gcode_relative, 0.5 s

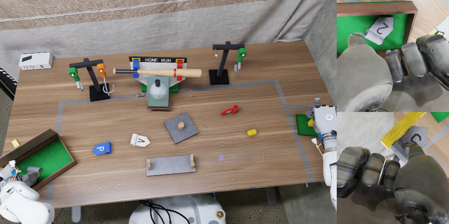R 519 -567 150, 56 -50 -66, -68 18 -71, 19, tips -47 -146 237, -45 -174 238, -21 -138 141, 0 -139 138, 20 -145 131. L 430 556 72, 12 -6 -99, 31 95 -2, 60, tips -58 126 237, -57 197 237, -21 140 139, 0 142 135, 20 148 127. Camera 115 69 1030, 47 -6 -88, -13 -99 0

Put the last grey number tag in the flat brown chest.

T1 G91 G1 X17.5 Y74.2 Z0.1 A0.1 B-0.6 C-1.0 S0.0
T2 G91 G1 X-4.1 Y-117.5 Z44.6 A-19.4 B-8.3 C-32.4 S67.7
T2 M100 (thumb) -0.9 -2.3 0.0
T2 M100 (index) -1.1 2.9 -0.1
